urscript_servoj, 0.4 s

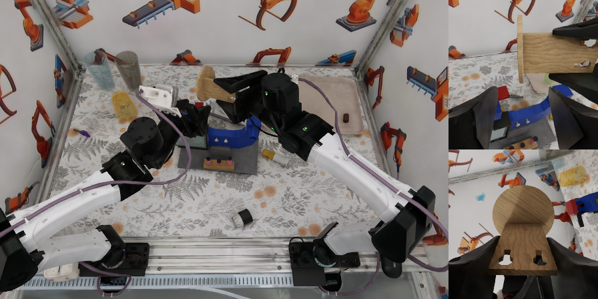R joints 41 77 73 -13 6 96, 328 -4 361, 79 54 -30, -29 -10 -95, 54. L joints -48 62 47 19 -22 -10, 303 62 336, 90 -43 5, -43 -87 23, 61. Camera -172 7 954, 49 -2 -87, -1 -100 2
servoj([0.7131, 1.3382, 1.2676, -0.2295, 0.1048, 1.6770]) # right
rq_move(111) # right
servoj([-0.8366, 1.0764, 0.8158, 0.3278, -0.3775, -0.1686]) # left
rq_move(91) # left

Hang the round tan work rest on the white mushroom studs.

rq_move(222) # right
servoj([-0.8004, 1.1262, 0.8530, 0.3358, -0.3198, -0.1748]) # left
rq_move(195) # left
